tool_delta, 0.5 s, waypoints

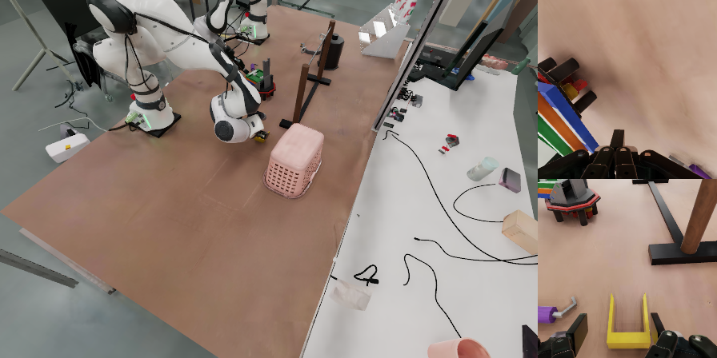R -4 812 855, 32 64 70, 91 0 -42, 70. L -85 811 1343, 75 65 -11, -38 56 73, 0. Camera 871, 5 81 58, 100 -6 0

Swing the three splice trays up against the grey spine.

R500500500500500500500 L513500505516494540499
